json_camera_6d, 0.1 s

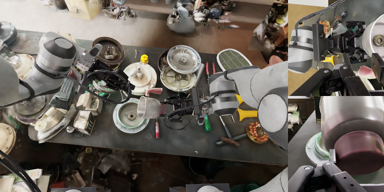R 83 65 807, -99 9 14, -2 -90 43, 61. L -57 -30 670, 83 48 29, -48 33 81, 32. Camera 859, 3 -42 -91
{"right": {"position": [0.083, 0.065, 0.807], "rotation": [-0.162, -0.419, -0.893, -0.020, -0.904, 0.428], "gripper": 0.061}, "left": {"position": [-0.057, -0.030, 0.670], "rotation": [-0.297, 0.809, -0.507, -0.481, 0.332, 0.812], "gripper": 0.032}}

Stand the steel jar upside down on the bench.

{"right": {"position": [0.082, 0.065, 0.807], "rotation": [-0.198, -0.415, -0.888, -0.020, -0.904, 0.427], "gripper": 0.021}, "left": {"position": [-0.069, -0.030, 0.668], "rotation": [-0.289, 0.810, -0.511, -0.493, 0.332, 0.804], "gripper": 0.042}}
